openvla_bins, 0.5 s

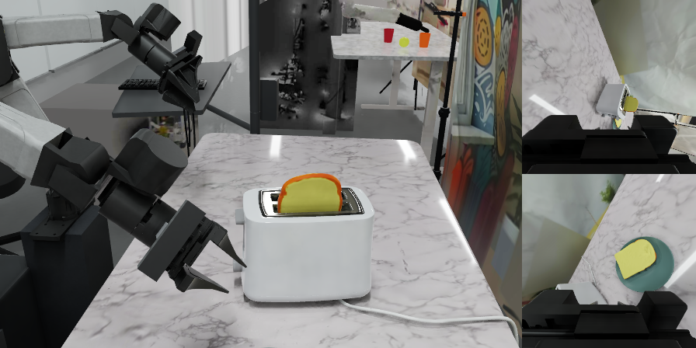R -42 139 712, 79 59 17, -58 80 -15, 39. L -144 -147 1074, 78 62 -11, 36 -58 -73, 30. Camera 561, 0 -92 -40

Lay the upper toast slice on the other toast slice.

135 84 157 84 89 90 118 128 128 128 128 128 128 104
